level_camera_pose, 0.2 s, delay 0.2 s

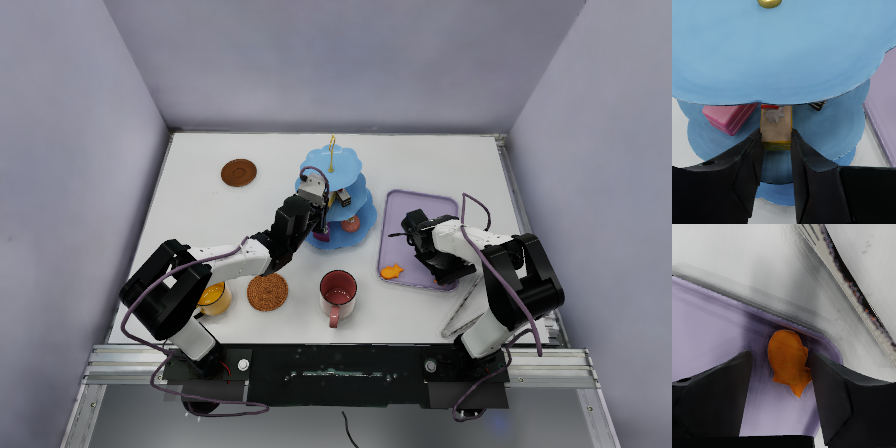R 318 913 406, 64 76 13, 20 0 -98, 54. L -22 800 538, 40 28 87, 91 -3 -41, 24. Camera 933, 2 86 52, 100 -2 0
R580728351564576513520500402054 L494700384540528587591497459024

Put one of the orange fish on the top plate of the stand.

R579729351563577512520499402055 L495700385540528587591497459000
